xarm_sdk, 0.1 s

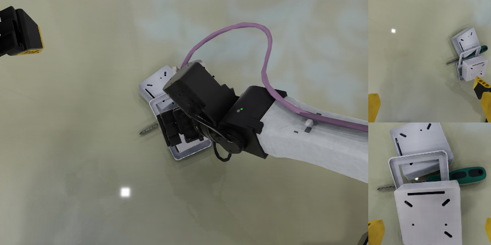R 291 -26 106, 52 21 -83, 36 -93 0, 93. L 305 258 283, 31 -28 -91, 17 -92 34, 94. Camera -22 4 730, 43 -1 -90, -3 -100 0
right.set_servo_cartesian([291.4, -25.8, 105.6, -179.7, -34.1, 21.2])
right.set_gripper_position(842)
left.set_servo_cartesian([305.0, 258.4, 283.0, 159.5, -13.6, 15.5])
left.set_gripper_position(850)

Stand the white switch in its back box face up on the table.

right.set_servo_cartesian([278.1, -32.7, 89.8, -185.9, -32.1, 24.1])
right.set_gripper_position(850)
left.set_servo_cartesian([303.3, 256.3, 284.5, 159.3, -13.8, 15.6])
